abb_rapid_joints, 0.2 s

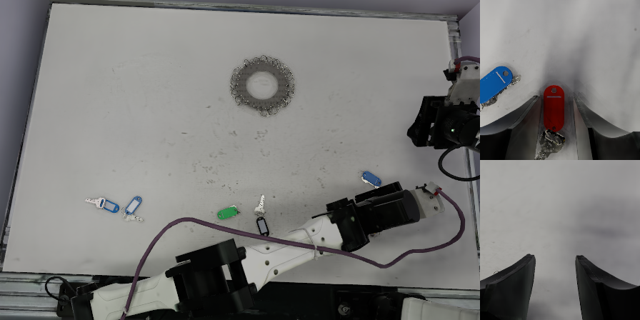R joints -14 96 71 -33 -10 -16, 391 -381 114, 56 5 -83, 8 -100 0, 41. L joints -70 151 128 -19 1 -1, 229 -315 19, 26 -70 -67, -94 -35 0, 35. Camera 158 17 767, 22 0 -97, 4 -100 1
T_ROB_R: MoveAbsJ [-13.6,96.3,70.8,-32.8,-9.8,-15.8], vmax, fine, tool0;
T_ROB_R: g_MoveTo 41.1;
T_ROB_L: MoveAbsJ [-70.2,151.4,128.4,-18.7,0.5,-0.9], vmax, fine, tool0;
T_ROB_L: g_MoveTo 35.1;

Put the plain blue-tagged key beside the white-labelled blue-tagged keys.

T_ROB_R: MoveAbsJ [-13.6,96.3,70.8,-32.5,-9.6,-15.5], vmax, fine, tool0;
T_ROB_R: g_MoveTo 42.4;
T_ROB_L: MoveAbsJ [-69.9,148.8,129.9,-22.5,0.9,-0.7], vmax, fine, tool0;
T_ROB_L: g_MoveTo 36.4;
